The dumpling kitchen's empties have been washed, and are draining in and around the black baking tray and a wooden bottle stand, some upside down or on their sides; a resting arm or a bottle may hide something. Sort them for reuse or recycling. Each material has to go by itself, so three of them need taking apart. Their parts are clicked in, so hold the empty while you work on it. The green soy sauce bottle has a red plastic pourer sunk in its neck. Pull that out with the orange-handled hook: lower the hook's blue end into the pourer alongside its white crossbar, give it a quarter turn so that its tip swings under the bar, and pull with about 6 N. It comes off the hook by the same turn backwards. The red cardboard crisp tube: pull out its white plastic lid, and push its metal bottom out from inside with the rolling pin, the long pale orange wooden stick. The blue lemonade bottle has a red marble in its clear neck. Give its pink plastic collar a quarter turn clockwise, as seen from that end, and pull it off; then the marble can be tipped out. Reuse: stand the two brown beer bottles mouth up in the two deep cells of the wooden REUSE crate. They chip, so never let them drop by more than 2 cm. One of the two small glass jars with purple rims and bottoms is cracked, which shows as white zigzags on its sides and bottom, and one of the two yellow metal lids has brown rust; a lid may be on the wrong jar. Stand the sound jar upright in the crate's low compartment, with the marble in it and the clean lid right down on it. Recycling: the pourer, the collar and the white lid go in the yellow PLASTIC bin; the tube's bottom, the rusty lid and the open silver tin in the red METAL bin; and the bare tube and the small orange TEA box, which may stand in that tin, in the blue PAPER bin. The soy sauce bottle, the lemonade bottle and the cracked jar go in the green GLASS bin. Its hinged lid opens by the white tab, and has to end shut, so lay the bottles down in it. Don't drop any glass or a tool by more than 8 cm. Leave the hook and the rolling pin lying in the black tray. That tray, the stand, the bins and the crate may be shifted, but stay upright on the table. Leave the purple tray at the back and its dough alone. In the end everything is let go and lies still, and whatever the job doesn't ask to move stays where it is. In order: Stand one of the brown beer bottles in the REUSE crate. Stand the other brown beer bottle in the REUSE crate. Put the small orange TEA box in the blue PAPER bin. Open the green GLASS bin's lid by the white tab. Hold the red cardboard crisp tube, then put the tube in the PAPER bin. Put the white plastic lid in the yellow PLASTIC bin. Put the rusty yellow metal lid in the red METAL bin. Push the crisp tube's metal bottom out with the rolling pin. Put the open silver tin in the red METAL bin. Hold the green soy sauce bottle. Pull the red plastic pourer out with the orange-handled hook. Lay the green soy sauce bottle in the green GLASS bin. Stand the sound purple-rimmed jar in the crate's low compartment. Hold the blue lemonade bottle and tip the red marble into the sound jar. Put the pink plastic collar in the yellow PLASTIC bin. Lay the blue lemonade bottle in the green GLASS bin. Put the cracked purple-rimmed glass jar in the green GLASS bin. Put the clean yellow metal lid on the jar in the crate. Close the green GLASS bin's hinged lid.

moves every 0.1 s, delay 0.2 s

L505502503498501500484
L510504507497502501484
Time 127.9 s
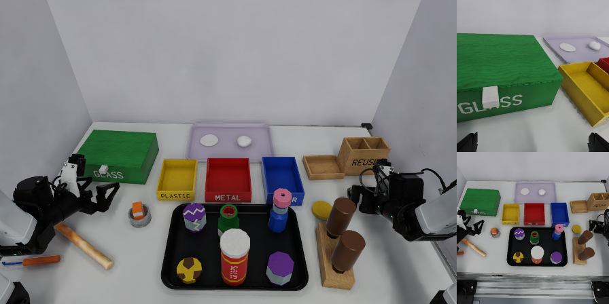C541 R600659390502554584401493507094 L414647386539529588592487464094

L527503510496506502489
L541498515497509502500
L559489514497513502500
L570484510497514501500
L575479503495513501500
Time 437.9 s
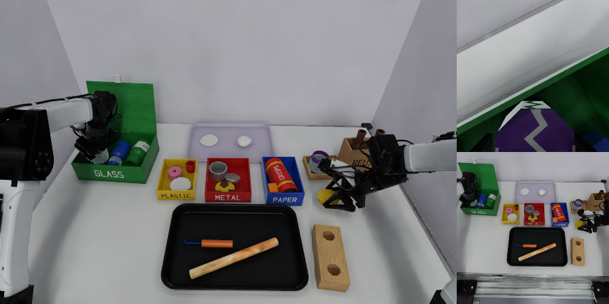C541 R570654384441576527458500409060 L393656428462586533554492583067

R515464592522547484490 L512433516516511507480
R514466587521544487490 L509419532527518511480
R513475573518538491490 L500415537536522518486
R511480562516532494490 L493418538540524522500
R509499540511521496490 L494435531539523524500
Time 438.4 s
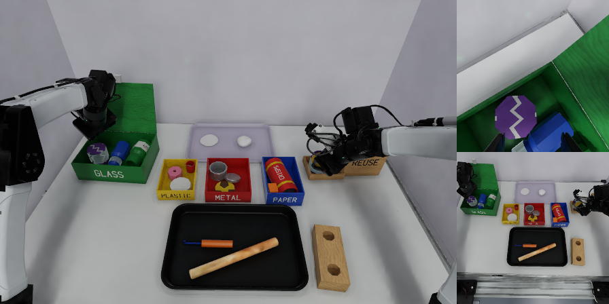C541 R570644412477575561426527439060 L397633431462577550563482576048

R506515523507512497490 L499445528539523524500
R506521510504507498490 L503452522539522524500
R506520505503506498490 L507452517540523523500
R506517503503505498490 L515452514541525523500
R506513504503505498490 L521451511543526524500
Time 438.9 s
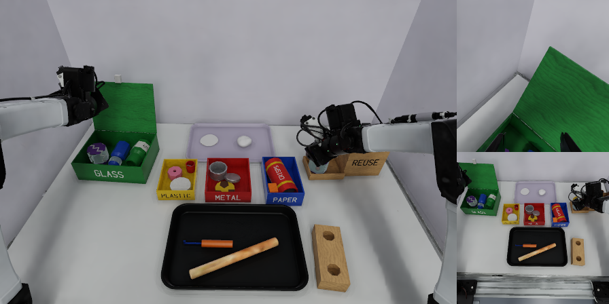C541 R570647422489572568419533452060 L396614436465539585585475546047

R505503506504505498490 L529453508545526525500
R505495507504505498490 L535457506546526526500
R505494507504505498490 L539473511543524525500
R505494507504505498490 L540493515539522525500
R505494507504505498490 L533511523528517520500
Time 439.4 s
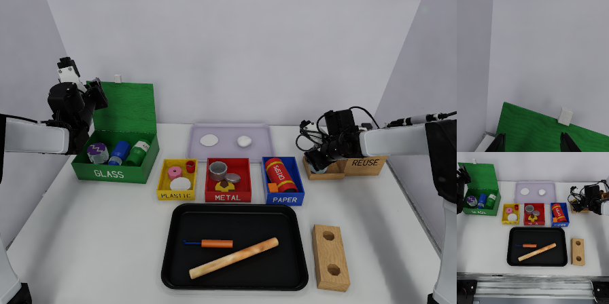C541 R570650422489573568419533452060 L402598440486488598598483512047

R505494507504505498490 L526514529521513515500
R505494507504505498490 L516510524513508509500
R504494507504504498490 L508512518506506505500
R503494506504503499490 L505515510502504503500
R501495505503502500490 L503516507500504503500
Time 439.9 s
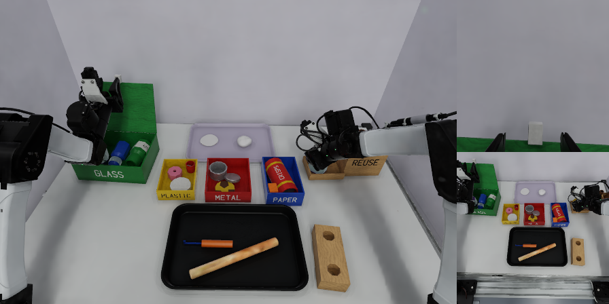C541 R570650422492572569418534454060 L410602450504463593600498495047

R500497504 L503519506499503503500
R499498502 L503520505499503503500
L502520505499503503500
L502520505499503503500
L502519505499503503500
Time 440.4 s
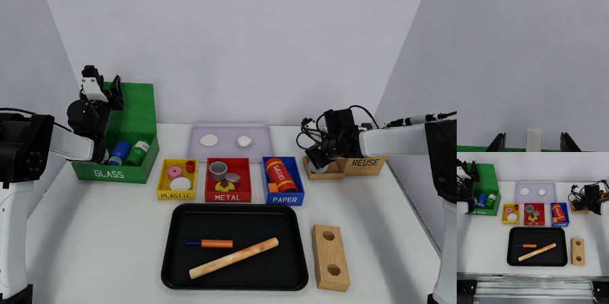C541 R571649424494570571417536457060 L411601451505462592600498494047

L501513503
hold
L501494499
L500493499
L500496499
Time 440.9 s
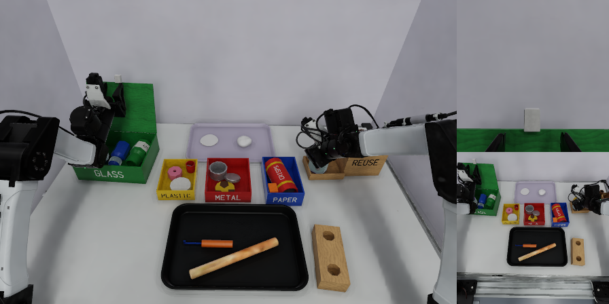C541 R571649424494570571417536458060 L411607452508464593600501491047

hold
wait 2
L499503505498499500500
L499505511497498500500
L500505521496498500500
L501510531495498500500
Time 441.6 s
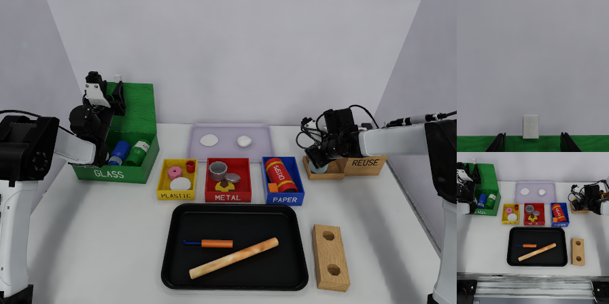C541 R571649424494570571417536457060 L412605452509462592600501491047

L502517533494499500500
L502521532493499500500
L502521524493499500500
L501516518494499499500
L501513511495499499500
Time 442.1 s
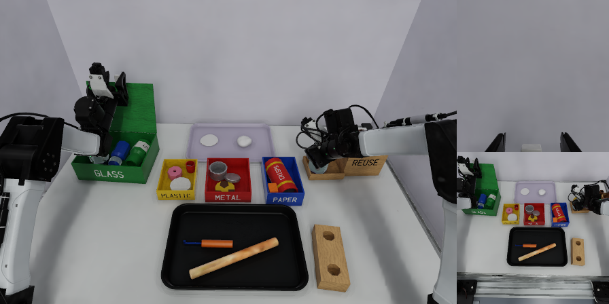C541 R571649424494570571417536457060 L412602461509459591600502491047

L501512507496499499500
L501513506496499499495
L501514506495499500495
L501514505495499500494
L501514505495499500494
